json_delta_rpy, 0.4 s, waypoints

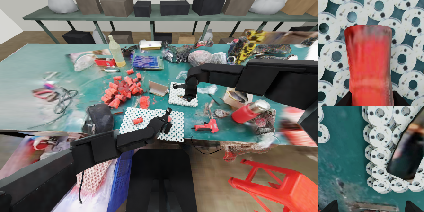R 573 -180 119, -4 -17 -98, 97 -23 0, 57. L 406 -21 32, 31 -31 -90, -53 -84 10, 34. Base. Camera 220 23 598, 50 0 -86, 0 -100 0

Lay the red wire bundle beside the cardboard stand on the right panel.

{"right": {"position": {"x": 0.2, "y": 0.0, "z": 0.1}, "grip": 0.58}, "left": {"position": {"x": -5.8, "y": -7.6, "z": -3.0}, "rotation": {"roll": -0.5, "pitch": 0.8, "yaw": -0.2}, "grip": 0.22}}
